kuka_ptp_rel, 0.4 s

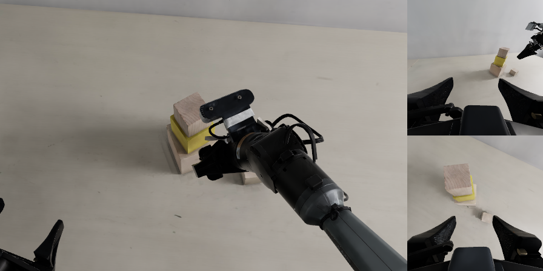R joints 40 98 -75 -4 44 9, 342 -48 174, 40 25 -88, 52 -86 -1, 81. L joints -17 8 -3 1 18 -1, 179 255 195, 94 -22 -27, -23 -97 2, 99. Camera 6 -38 944, 42 5 -91, 11 -99 0

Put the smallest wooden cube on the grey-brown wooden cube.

R: PTP_REL {A1 -0.78, A2 3.16, A3 15.80, A4 -24.26, A5 -17.99, A6 32.86}
R: GRIP(71.6)
L: GRIP(99.5)
